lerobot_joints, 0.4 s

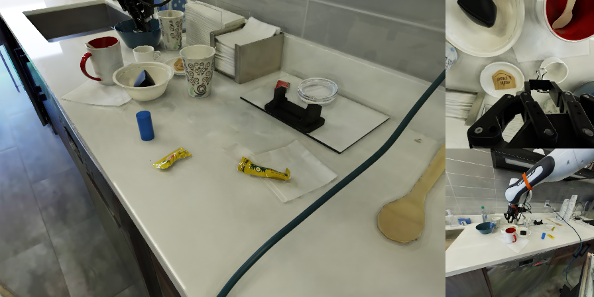R joints 45 32 -32 -98 17 137 17, 690 205 140, 21 0 -98, 14 99 3, 32. Camera 69 -422 387, 67 40 -63, 51 -86 -1
{"j1.pos": 45.3, "j2.pos": 31.8, "j3.pos": -32.1, "j4.pos": -97.9, "j5.pos": 16.9, "j6.pos": 136.7, "j7.pos": 16.6, "grip.pos": 38}

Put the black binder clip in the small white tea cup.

{"j1.pos": 43.2, "j2.pos": 41.4, "j3.pos": -30.5, "j4.pos": -83.3, "j5.pos": 17.9, "j6.pos": 129.2, "j7.pos": 21.0, "grip.pos": 0}
